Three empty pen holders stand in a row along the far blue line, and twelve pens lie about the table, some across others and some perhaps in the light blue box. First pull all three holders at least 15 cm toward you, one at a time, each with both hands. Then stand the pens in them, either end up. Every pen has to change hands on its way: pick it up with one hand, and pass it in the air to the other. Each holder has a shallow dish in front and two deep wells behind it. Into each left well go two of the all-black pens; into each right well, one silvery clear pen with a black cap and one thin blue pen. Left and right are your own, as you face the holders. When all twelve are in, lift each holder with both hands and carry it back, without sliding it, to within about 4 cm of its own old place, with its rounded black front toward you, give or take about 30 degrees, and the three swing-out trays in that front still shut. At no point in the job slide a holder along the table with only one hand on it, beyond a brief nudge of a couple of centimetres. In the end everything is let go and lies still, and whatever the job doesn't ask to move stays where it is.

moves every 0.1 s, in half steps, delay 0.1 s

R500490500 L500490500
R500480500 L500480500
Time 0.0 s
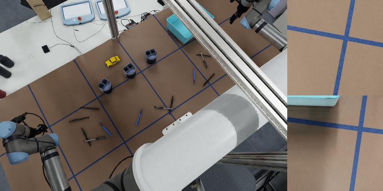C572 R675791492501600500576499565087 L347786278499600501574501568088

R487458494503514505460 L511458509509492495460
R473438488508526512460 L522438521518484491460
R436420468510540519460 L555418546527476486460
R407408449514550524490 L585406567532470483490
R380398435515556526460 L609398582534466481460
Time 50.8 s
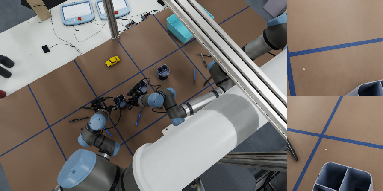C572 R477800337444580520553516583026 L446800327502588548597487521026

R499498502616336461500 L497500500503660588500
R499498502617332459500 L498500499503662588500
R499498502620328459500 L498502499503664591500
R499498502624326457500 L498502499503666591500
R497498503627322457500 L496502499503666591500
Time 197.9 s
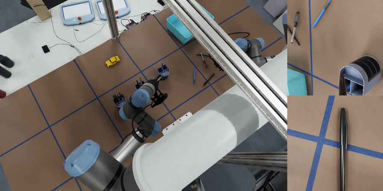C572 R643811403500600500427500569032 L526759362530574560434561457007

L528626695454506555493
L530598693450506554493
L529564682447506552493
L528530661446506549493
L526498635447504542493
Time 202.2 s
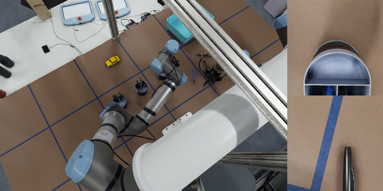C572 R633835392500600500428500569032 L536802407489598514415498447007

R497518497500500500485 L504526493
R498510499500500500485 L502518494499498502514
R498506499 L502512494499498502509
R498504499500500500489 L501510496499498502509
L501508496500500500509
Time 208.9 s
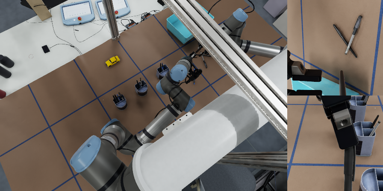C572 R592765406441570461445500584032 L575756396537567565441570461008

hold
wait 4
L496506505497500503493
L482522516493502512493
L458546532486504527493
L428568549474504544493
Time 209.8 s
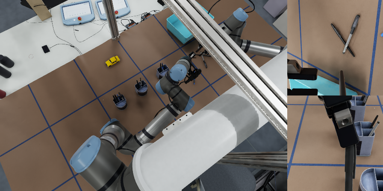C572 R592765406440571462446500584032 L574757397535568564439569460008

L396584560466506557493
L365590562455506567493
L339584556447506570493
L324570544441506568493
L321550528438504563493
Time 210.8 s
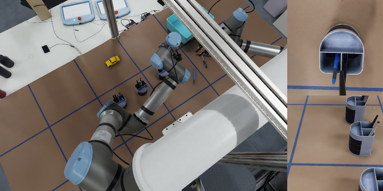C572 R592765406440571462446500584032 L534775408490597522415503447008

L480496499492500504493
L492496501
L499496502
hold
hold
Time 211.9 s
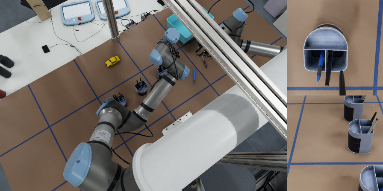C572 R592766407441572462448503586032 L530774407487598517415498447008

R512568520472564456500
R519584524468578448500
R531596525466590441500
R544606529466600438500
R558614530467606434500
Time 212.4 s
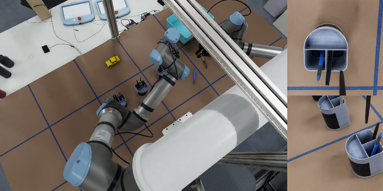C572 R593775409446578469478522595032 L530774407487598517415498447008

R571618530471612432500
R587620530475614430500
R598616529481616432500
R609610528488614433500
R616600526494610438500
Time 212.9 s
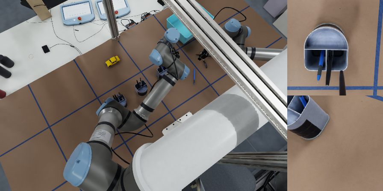C572 R604794414465592483548533581032 L530774407487598517415498447008

R620588524500602440500
R619576523505594447500
R611562519508584452500
R600550518509572461500
R582538514508556468500
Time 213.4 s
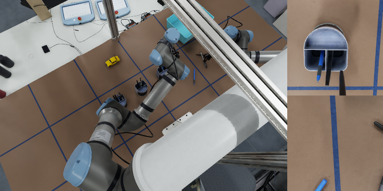C572 R622807418488599495589513544032 L530774407487598517415498447008

R562526510506540477500
R540516505504526485500
R523508503504514493500
R512504502503508497500
R506502499
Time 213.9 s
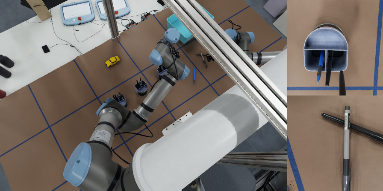C572 R630811420499600500597501525032 L530774407487598517415498447008

hold
hold
hold
hold
hold
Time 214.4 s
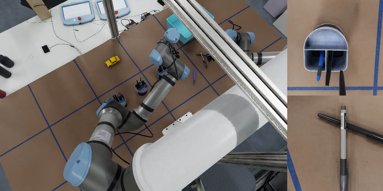C572 R631811420500600500597500524032 L530774407487598517415498447008

hold
R498508506 L500510500
R497516513 L500520497
R495524519 L501530496
R494530523 L502538494
R492532525 L502542494
R492532525 L504544495
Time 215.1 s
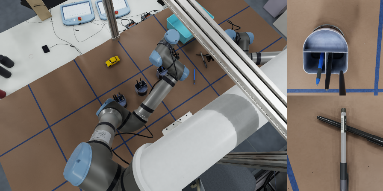C572 R631814421500600500597500524032 L530777407487598517415498447008

R492534525 L504544495
R492534525 L504544495
R492534525 L504544495
R492534525 L502544494
R491534526 L502544494
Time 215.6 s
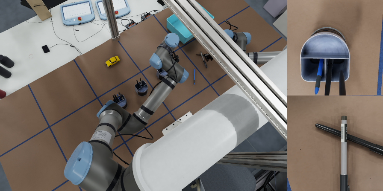C572 R630819425500600500597500524032 L531783406487598517415498447008

R491534526 L502544494
R491534526 L502544494
R491534524 L504544495
R491534524 L504544495
R492534525 L504544495
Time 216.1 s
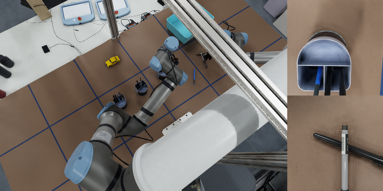C572 R628824428500600500597500524032 L532789405487598517415498447008

R492534525 L504544495
R492534525 L502544494
R492534525 L502544494
R491534524 L502544494
R492536522 L501544496
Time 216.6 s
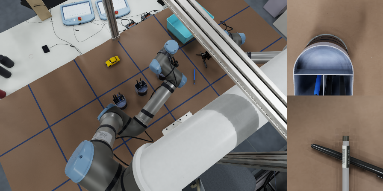C572 R628828431500600500597500524032 L532795405487598517415498447008

R493536521 L503544497
R494538516 L503544497
R495540512 L504544495
R496538507 L502540494
R497536503 L502538494
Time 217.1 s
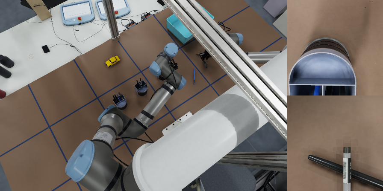C572 R627834434500600500597500524032 L533802404487598517415498447008

R497526503498500499485 L501528496
R499518502498500499485 L500520497
R499510502500500500485 L500512500500500503514
R500506500 L500506500500500503508
R500504500500500500489 L500502500502500501508
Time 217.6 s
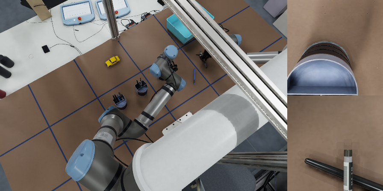C572 R627837435500600500597500524020 L533806403487598517415498447008

L500498500500500500508
R500502500500500500483 L502496501500500500505
R499500502500500500483 L500496500
R499500502500500500485 L500496500
R497498500500500500486 L500496500
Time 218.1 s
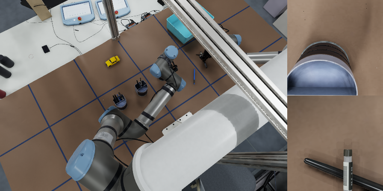C572 R627838435500600500597500524012 L533806403486598517415497447016

R499492502500500500491 L502490501
R500484500500500500491 L500484503
R500470500502490504491 L500474503
R498456499504480508491 L500466503
R495444496506464515491 L497456503
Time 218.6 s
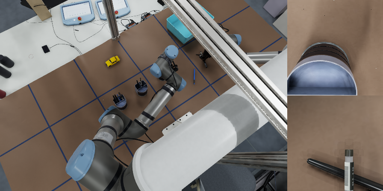C572 R626836435499600500597501525009 L533805403486598517415497447016

R489434494508454522491 L497450503
R482428488510446526491 L497444503501500498520
R476424482511442527491 L499442504503498497520
R469422477513440529491 L509440502508498491520
R466422475513438529491 L519440502514498486520
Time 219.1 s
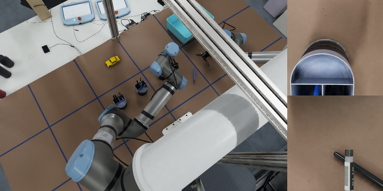C572 R624827434488599503588509547009 L533798403487598517415498447020

R463420472511438530491 L540438502519498480512
R462420471511438530491 L554442501522498477500
R462420471511438530491 L568442499523496475500
R462420471511438530491 L579444498522496474500
R462420471511438530491 L588444497522498474500
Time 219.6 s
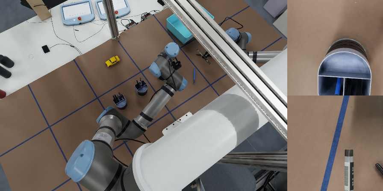C572 R618816430472596502566517573009 L539788403496596526417511446036

R463420469511436530491 L591444497522498474500
R463420469511436530491 L591444497523498475500
R463420469513436531491 L592444496523498475500
R463420469513438531491 L592444496523496475500
R463420469513438531491 L593442497522496474500
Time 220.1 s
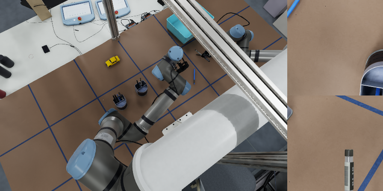C572 R612804425458591496536521591009 L553779403509592537420529447036

R464420468511438530491 L593442497523496472500
R463420469513438529491 L593442497523498472500
R463420469513438529491 L593442497523498472500
R463422469513438529491 L593442497523498475500
R463422469511436530491 L592442496523496475500
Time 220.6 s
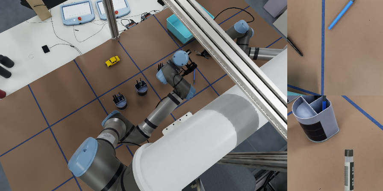C572 R607794421448584487505518598009 L566771403519586547425544450036

R463422469511436530491 L593442497523496475500
R464422468511436530491 L593440497523496472500
R466420469511438530491 L595438498523498472500
R470430473511438530491 L584444499523498472500
R475440477511438530491 L572452500524498474500
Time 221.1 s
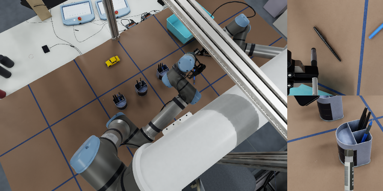C572 R601781416441576472467509594009 L581762402530575558434561456036

R483458483509452523491 L550468500517498480500
R490474490507468516491 L531482500511498486500
R495484493505482509491 L516494500506498492500
R500492497502490504491 L507500498
R500496500 L503504500
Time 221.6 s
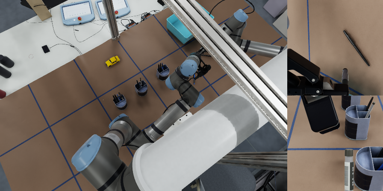C572 R598775414441571462447501585009 L588756402537567564440570461036

L501506498
L500506500
L500504500
hold
hold
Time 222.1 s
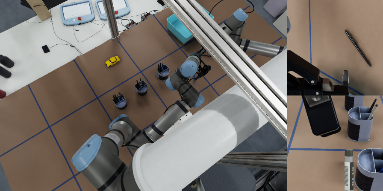C572 R598774413441571461445500583009 L589757402537566565441571461036

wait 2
R498496493 L501504506
R495490488 L504510511
R493486484 L506514515
R491482480 L510512519
R491482480 L511512522
R489480478 L511512522
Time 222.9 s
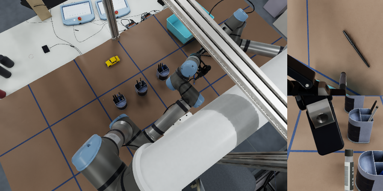C572 R598773412441571461445500584009 L589759403537567565441570461036

R493484484 L507508519
R495490488 L504504514
R496494492 L502498510
R499496494 L502496507500500500464
R500498497 L501494506500500500464
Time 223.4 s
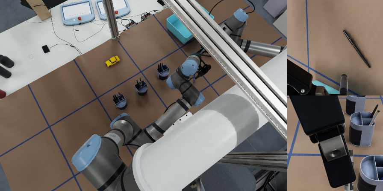C572 R596771410441571461445500584009 L590761405537567565441570461036

L502494504500500500464
L500494503
R500500497 L500496503500500500474
L499498502500500500490
R500500497500500500522 L499498502501500498493
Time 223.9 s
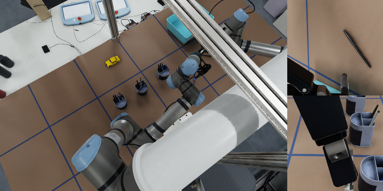C572 R596771410441571461445500584010 L590761406537567565441570461008

R500500497500500500522 L499498502501500498493
R500500497500500500522 L500496500503500500493
R501500498500500500522
R509490505500500500519 L491488495
R518480512 L483480486
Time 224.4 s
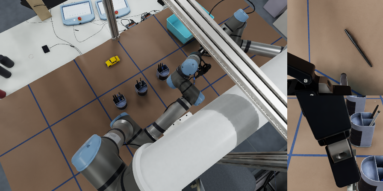C572 R596771409441571461445500584030 L590760406537567565441571461007

R527466520 L473470480
R535458524 L464464475
R527464520 L468470479
R520474514 L477480484
R511486509 L485490490
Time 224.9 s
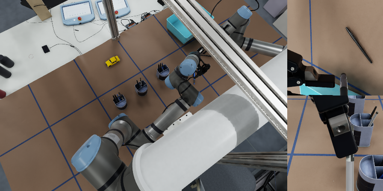C572 R600766412441571461445500584031 L587755404537566565441571462007

R506492505 L492498494
R503496503 L495502496
L497504497
L498504499
hold
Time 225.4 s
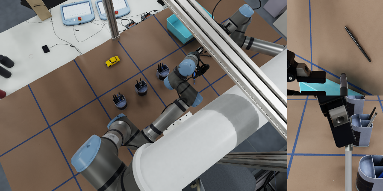C572 R601765413441571461445500584031 L586754403537566565441571462007

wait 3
L495510506496502505493
L475534524488504518493
L445564545475506536493
L404590566461508556493
L361606574445510569493
